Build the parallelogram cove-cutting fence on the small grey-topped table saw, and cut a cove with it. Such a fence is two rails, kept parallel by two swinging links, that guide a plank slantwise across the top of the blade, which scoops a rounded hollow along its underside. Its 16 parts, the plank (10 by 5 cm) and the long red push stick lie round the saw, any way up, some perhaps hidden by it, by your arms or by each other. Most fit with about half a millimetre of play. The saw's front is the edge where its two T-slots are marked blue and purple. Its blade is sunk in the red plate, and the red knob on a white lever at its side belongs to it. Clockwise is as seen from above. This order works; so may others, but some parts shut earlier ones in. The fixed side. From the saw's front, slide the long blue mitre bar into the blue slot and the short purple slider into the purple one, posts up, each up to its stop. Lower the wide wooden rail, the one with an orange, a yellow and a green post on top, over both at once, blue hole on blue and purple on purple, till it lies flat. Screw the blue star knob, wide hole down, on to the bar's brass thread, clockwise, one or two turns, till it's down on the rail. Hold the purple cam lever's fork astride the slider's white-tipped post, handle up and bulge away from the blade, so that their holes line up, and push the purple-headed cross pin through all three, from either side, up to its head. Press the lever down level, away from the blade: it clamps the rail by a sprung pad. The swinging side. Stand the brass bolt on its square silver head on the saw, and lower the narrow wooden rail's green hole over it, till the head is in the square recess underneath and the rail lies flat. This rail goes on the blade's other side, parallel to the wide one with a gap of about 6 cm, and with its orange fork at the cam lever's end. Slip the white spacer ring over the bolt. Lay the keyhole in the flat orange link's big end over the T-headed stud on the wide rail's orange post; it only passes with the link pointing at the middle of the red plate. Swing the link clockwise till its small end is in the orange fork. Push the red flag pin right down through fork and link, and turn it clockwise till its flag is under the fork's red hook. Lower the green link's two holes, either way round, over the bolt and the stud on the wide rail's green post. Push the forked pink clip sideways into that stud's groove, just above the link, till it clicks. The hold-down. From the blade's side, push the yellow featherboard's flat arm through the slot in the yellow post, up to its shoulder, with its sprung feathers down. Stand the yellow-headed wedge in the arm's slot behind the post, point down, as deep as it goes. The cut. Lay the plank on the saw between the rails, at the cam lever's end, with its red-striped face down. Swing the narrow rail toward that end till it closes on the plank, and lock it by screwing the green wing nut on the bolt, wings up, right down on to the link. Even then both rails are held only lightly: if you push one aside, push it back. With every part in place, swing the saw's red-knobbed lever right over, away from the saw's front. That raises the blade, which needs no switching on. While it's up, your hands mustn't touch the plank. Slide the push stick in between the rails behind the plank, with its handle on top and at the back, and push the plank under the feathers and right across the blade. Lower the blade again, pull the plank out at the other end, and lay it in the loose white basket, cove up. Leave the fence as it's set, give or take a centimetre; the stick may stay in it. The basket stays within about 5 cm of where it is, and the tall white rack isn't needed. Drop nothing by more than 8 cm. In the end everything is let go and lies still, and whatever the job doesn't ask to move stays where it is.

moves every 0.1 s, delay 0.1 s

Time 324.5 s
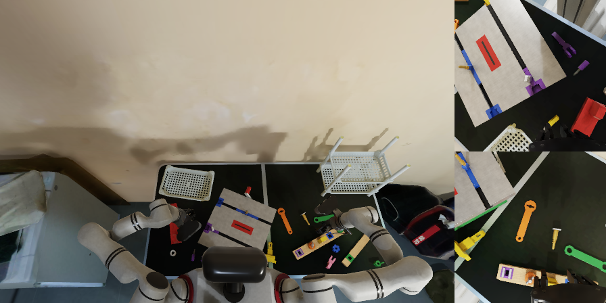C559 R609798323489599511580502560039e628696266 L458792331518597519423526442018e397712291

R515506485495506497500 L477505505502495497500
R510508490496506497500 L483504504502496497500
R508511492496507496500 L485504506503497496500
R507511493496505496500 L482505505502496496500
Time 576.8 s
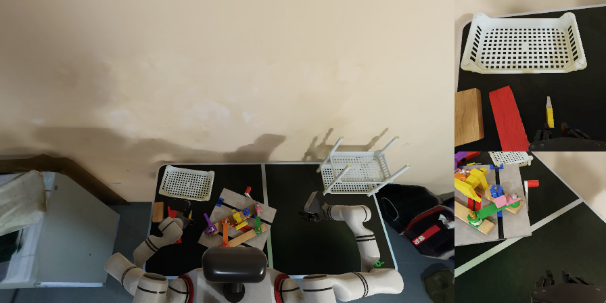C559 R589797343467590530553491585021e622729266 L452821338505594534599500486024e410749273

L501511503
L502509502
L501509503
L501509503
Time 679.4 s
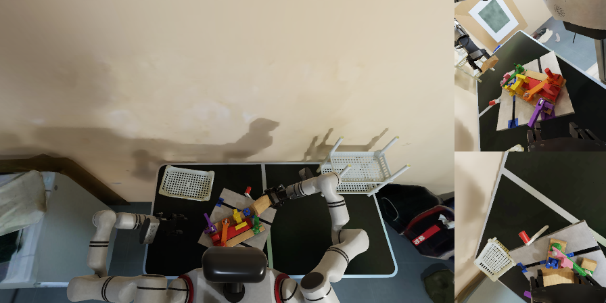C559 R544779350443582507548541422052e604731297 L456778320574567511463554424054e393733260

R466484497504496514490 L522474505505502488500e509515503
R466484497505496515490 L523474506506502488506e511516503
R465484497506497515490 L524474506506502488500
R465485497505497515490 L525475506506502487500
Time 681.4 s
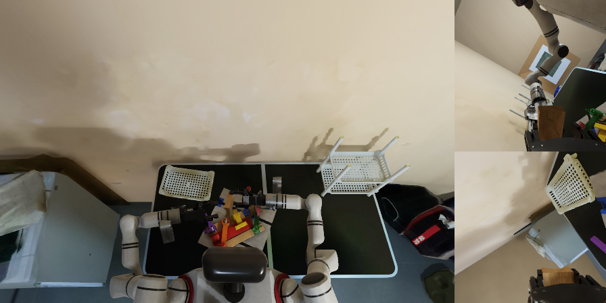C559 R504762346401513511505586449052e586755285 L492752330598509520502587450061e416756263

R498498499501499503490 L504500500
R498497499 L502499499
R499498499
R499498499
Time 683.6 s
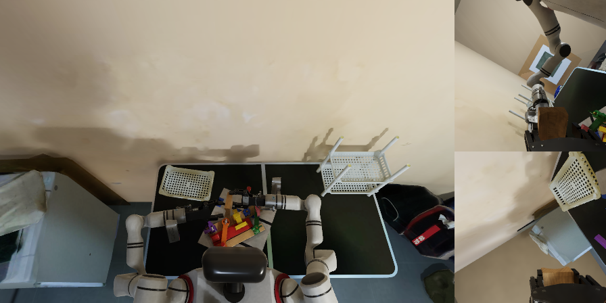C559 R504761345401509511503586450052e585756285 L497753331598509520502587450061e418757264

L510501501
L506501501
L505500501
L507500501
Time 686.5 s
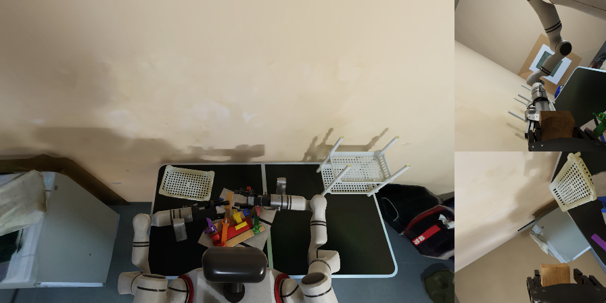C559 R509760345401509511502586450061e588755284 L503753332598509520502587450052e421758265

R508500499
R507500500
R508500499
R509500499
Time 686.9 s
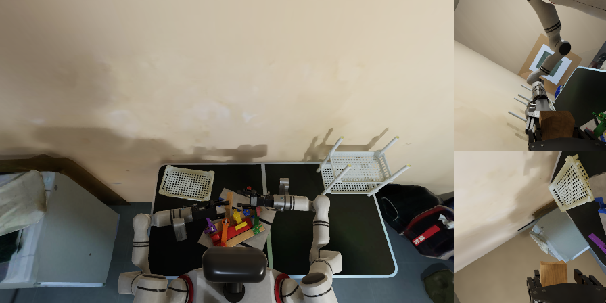C559 R512760344401509511502586450061e589754284 L503753332598509520502587450052e421758265

R508500499
R505501500
R502501500
hold
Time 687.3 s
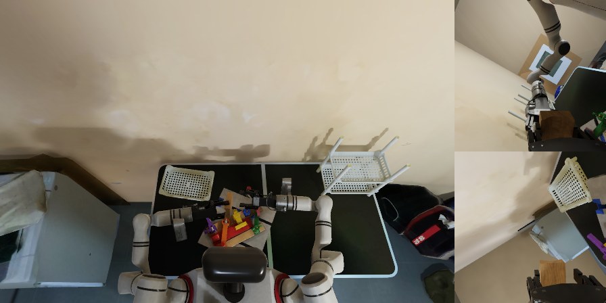C559 R514760344401509511502586450061e591753284 L503753332598509520502587450052e421758265

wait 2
R510499498501500499500 L500500500478498496490
R519499497502500498500 L500500500456496492490
R524501497506499493500 L499500501450495491490
R524503496510498488500 L499501501450496492490
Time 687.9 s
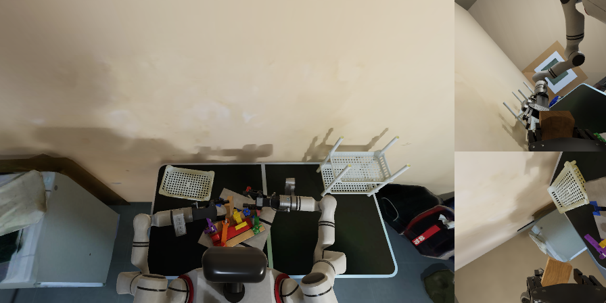C559 R519760344401511510505588452061e593752284 L503753332598508520511558419052e420758264

R526506495512497485500 L499501501450496492490
R529509493512496485500 L499501501450496492490e500500500
R531511492512496486500 L499500500450495492490e502501499
R532512492511496486500 L500500500450495491490
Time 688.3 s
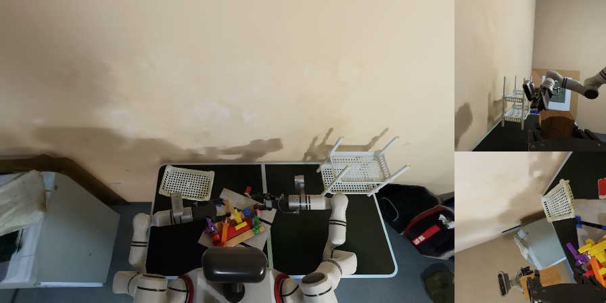C559 R529762341404527509523592469061e600748283 L503753332598508520521484404052e417756264

R532515491510495486500 L500500500450496491490
R531515491510495487500 L499501501450496492490
R531516490509495488500 L499501501450496492490
R531516490508494488500 L499500500450496492490e498499499
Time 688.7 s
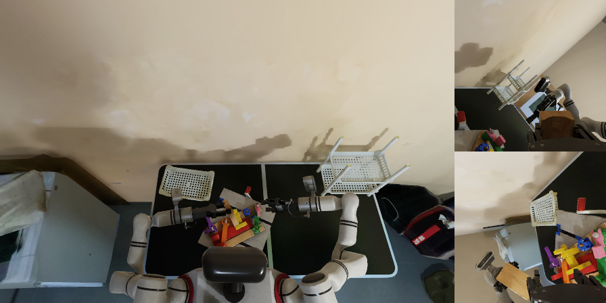C559 R542768338410543508541590486061e607743282 L503753332598508519518419444052e415755264

R531516490508494488500 L499500500450496492490e500500499
R530517490508494489500 L500500500451495492490
R530518489507494489500 L500500500450496492490
R530518489506494489500 L499500500450496492490
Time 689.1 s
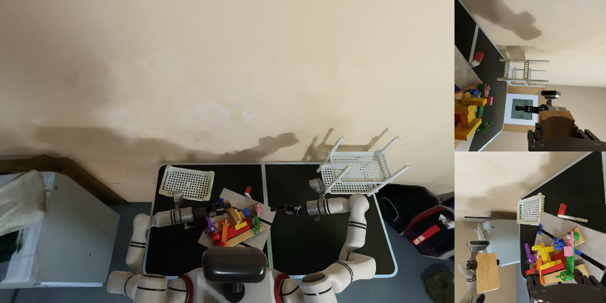C559 R554774334417555507555583502061e611739280 L503753332598508519505402517052e413754264

R530518490507493489500 L498501502466495498490e493495499
R530518490507492489500 L497503502480494505490e492494498
R529518489506492488500 L495505506485493507490
R529518489506492488500 L493508508485493508490
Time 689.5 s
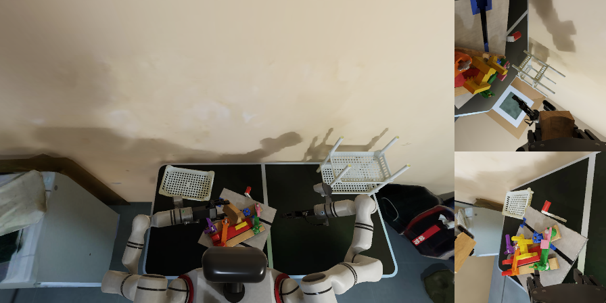C559 R565781331425566505566573518061e614736278 L503754332596515522499420560052e409751264

R529518489507491488500 L492510510484493508490
R529518489507490487500 L491511511485493508490
R528518490506489487500e509490492 L488513513485492508490
R526517491506489487500e508491492 L487514515485491508490
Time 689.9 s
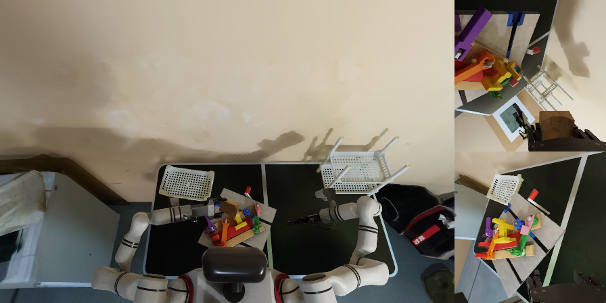C559 R577789326437578502573558535061e617734275 L499758336592530526498438578052e403745266

R524514492506489487500 L486516517486491507490
R521513493506488487500 L485517518487491507490e495489513
R517511495505488487500 L483519520486489507490
R515509496505487487500 L483520520486489507490
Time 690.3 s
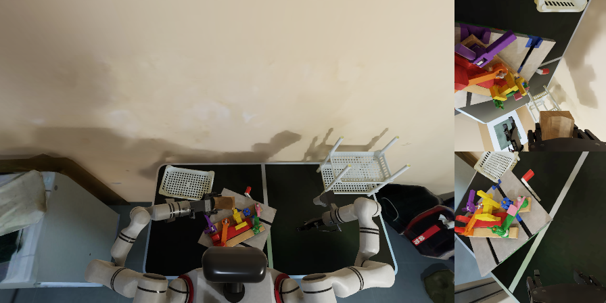C559 R585794323452588500575541553061e619731273 L493765342584544530490457590052e399739271

R510506498504487488500 L482522522487489507490
R507504499503488489500 L481522523487488506490
R503501501502493494500 L481522523488488506490
R502500501501498498500 L481522523488488506490
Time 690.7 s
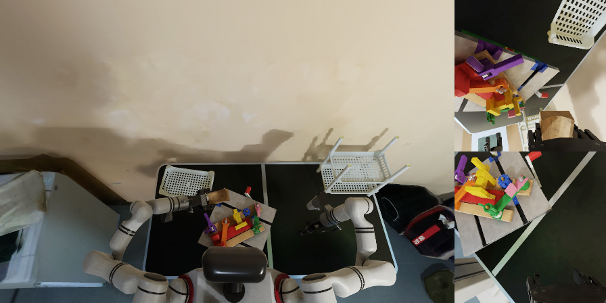C559 R589797322466594498570527566061e620730273 L486774350575557533477476594052e398734277

L481522523488487506490
L481522523489487506490
L481523522490487506490
L481523522490486505490
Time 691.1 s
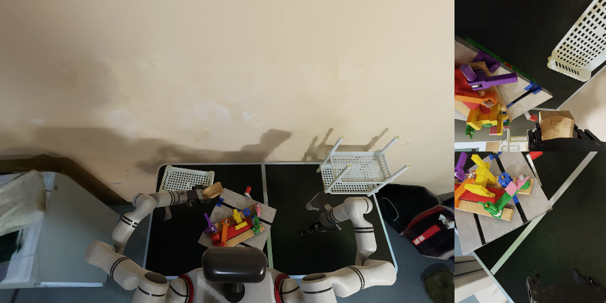C559 R589797322466594498569526567061e620730273 L478783359564568535460491591052e400731283

L482524522490486505490e511501515
L483524521491486505490
L485524520491485505490
L484524521491485505490
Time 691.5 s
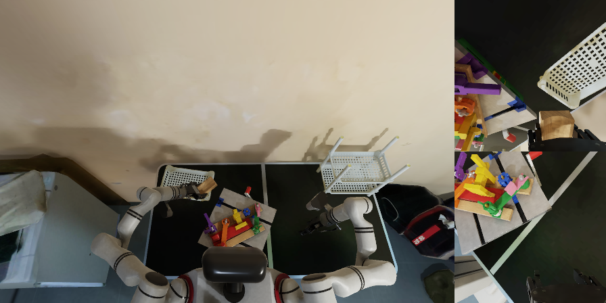C559 R589797322467594498569526567061e620730273 L470793367552577536441501581052e404731289

L485524520492484505490
L485524519492483505490
L487523517493484505490
L487522517493484505490
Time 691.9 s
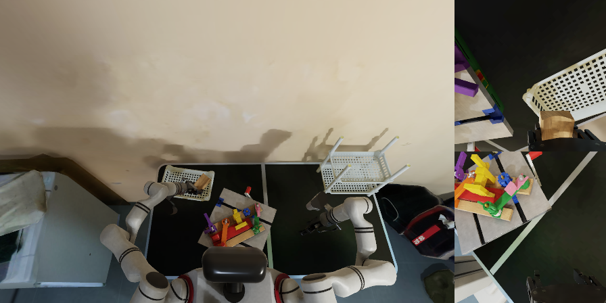C559 R589797322467594498569526567061e620730273 L463804375538585537423507564052e409731296

L490522514494483505490
L491521513494483506490
L493520511495483506490
L494518510496484505490
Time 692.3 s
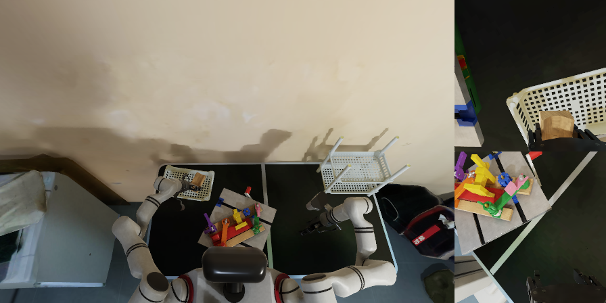C559 R589797322467594498569526567061e620730273 L458813380522591536409506540052e417731302

L498511505498491503490
L498510503498490503490
L497511503498487504490
L499511502498490504490
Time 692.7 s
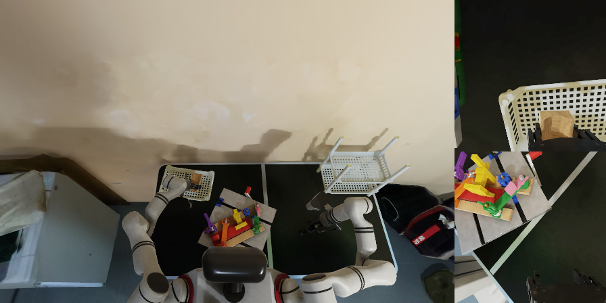C559 R589797322467594498569526567061e620730273 L456818382511593535403503522052e424732306

L500508502499495502490
L499507501
L499507501
L500506501
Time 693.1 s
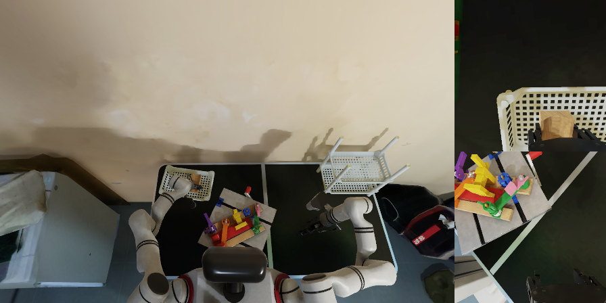C559 R589797322467594498569526567061e620730273 L456822383507594534401502515052e429732307

L499506501500499501490
L500506501
L500504501
hold
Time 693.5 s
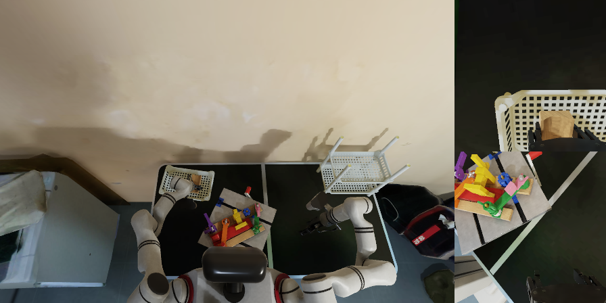C559 R589797322467594498569526567061e620730273 L456825382506594534401501514052e430733307

hold
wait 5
L500502500
L500505501
L500505500
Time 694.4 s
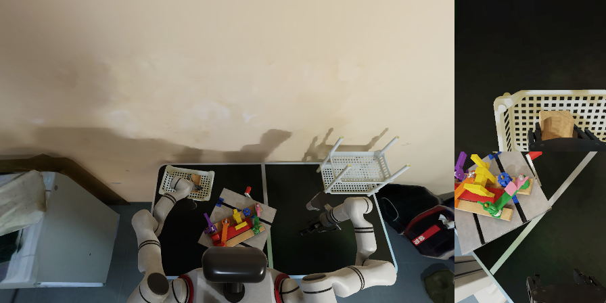C559 R589797322467594498569526567061e620730273 L456825383506594534401501514052e431734307

L501505500
L501505500
L501505500
L501503500
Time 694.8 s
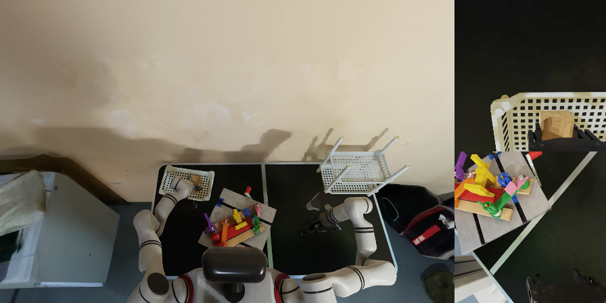C559 R589797322467594498569526567061e620730273 L456827383505594534401500514052e432734307

L501503500
L501503500
L501502500
hold
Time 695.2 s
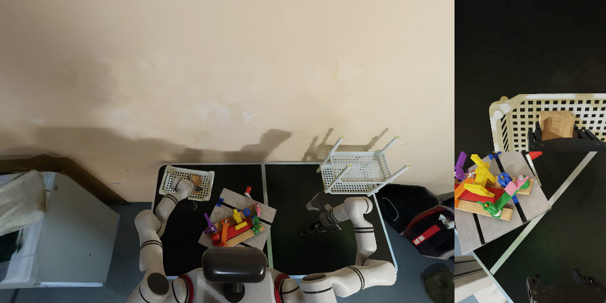C559 R589797322467594498569526567061e620730273 L456828383505594534401500514052e433735307

hold
L500500500
hold
L500499500
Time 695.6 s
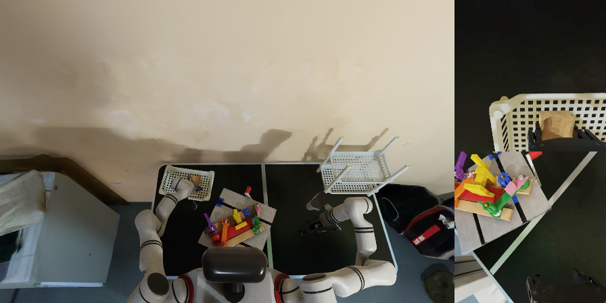C559 R589797322467594498569526567061e620730273 L456828383505594534401500514052e433735308

hold
L500499499500500500514
L500499499500500500510
L499500500500500500509
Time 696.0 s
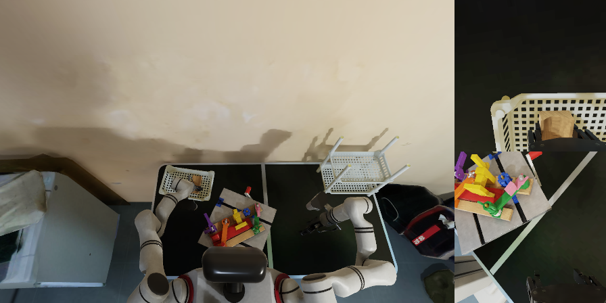C559 R589797322467594498569526567061e620730273 L457828383506594534401501515056e433735307

L497500500
L498500500
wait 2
L498489496
L497479492
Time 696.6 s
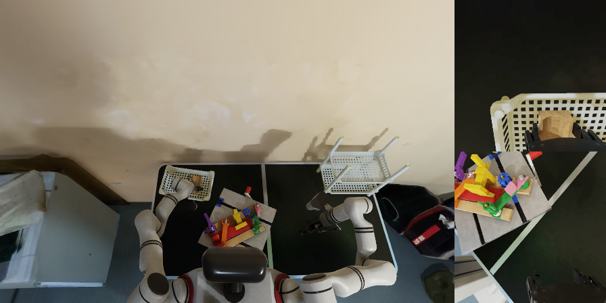C559 R589797322467594498569526567061e620730273 L457827383506594534401501514061e432734307

L494472489
L492470488
L493472490
L494476491
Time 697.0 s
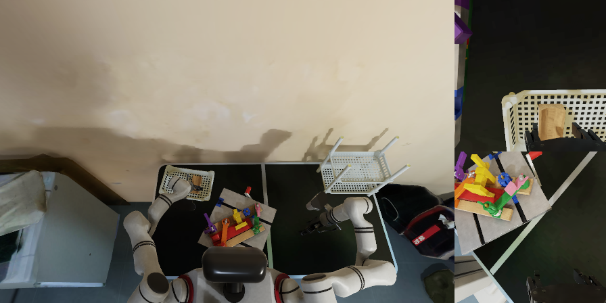C559 R589797322467594498569526567061e620730273 L456816379506594534401501515061e424732306

L497487494
L498496498
L498500499
hold
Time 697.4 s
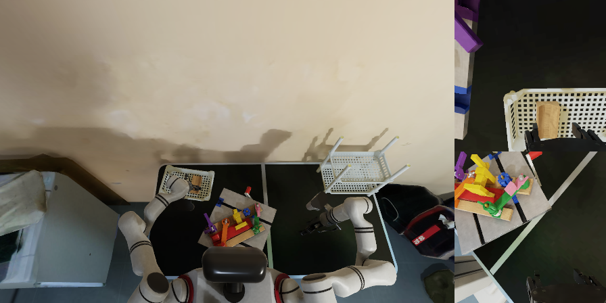C559 R589797322467594498569526567061e620730273 L455812377506594534401501515061e421730305

hold
hold
hold
hold
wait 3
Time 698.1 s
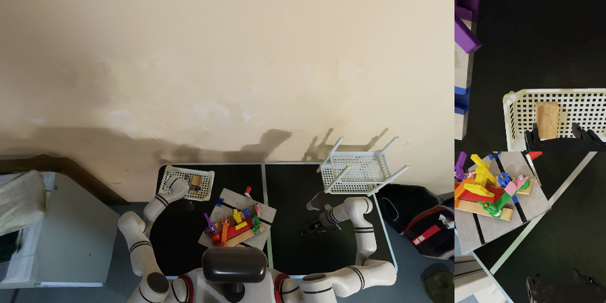C559 R589797322467594498569526567061e620730273 L455812377506594534401501515061e421730305

hold
hold
hold
hold
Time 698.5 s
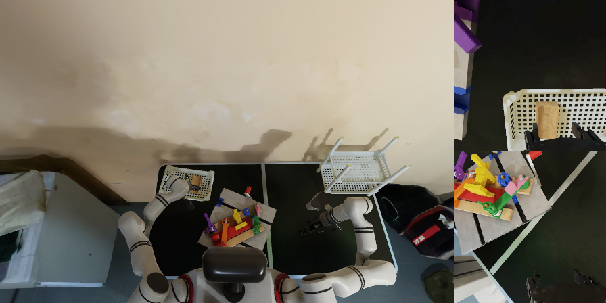C559 R589797322467594498569526567061e620730273 L455812377506594534401501514061e421730305

hold
hold
hold
hold
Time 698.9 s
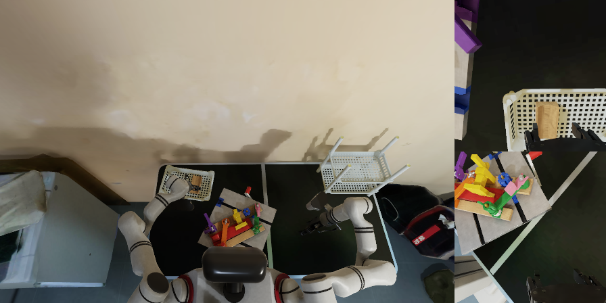C559 R589797322467594498569526567061e620730273 L455812377506594534401501514061e421730305

done
